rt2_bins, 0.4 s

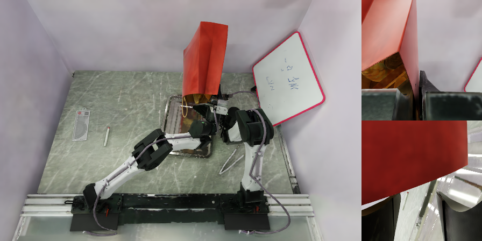R 437 -120 82, 69 72 1, 32 -30 -90, 45. L 418 -190 270, 78 -17 61, -18 -98 -4, 3. Camera -166 -12 971, 51 -3 -86, -1 -100 3

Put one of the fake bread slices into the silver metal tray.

0 128 128 128 128 128 128 124 128 128 128 128 128 128 255
